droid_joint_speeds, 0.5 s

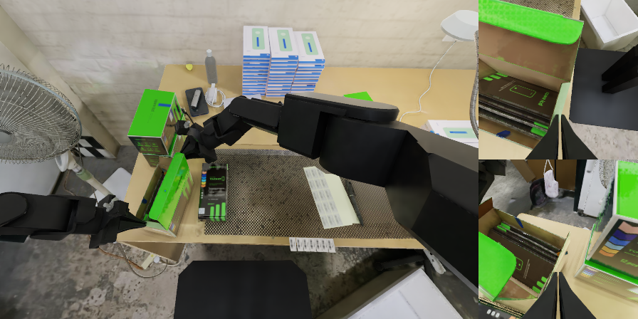R joints -55 -5 87 -36 -26 53 -12, 520 180 130, -24 82 -52, 96 29 1, 2. L joints 7 -66 -48 100 21 -41 -4, 336 257 122, 8 -66 -74, -99 -12 -1, 2. Torso joints 11. Base. Camera 217 23 647, 50 -1 -87, 0 -100 1

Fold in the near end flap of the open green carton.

[0.04, 0.20, -0.09, -0.28, -0.18, -0.14, 0.35, 0.98, 0.08, 0.08, -0.01, -0.08, 0.00, -0.06, -0.01, 0.98, 0.000, 0.000, 0.000, 0.010]
